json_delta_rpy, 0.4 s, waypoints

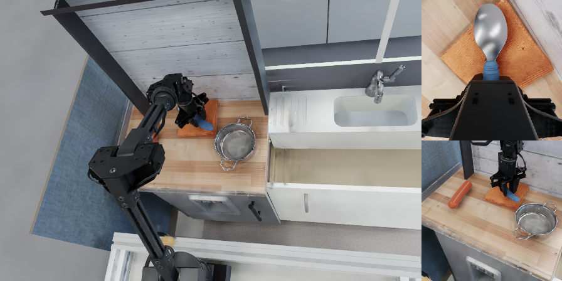R 368 24 35, -1 -1 -100, 78 -63 0, 20. Camera -6 -250 733, 39 29 -87, 10 -96 -27

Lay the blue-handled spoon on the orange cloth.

{"arm": {"position": {"x": 2.4, "y": -3.7, "z": -10.6}, "rotation": {"roll": 0.2, "pitch": 0.0, "yaw": 1.7}, "grip": 0.09}}
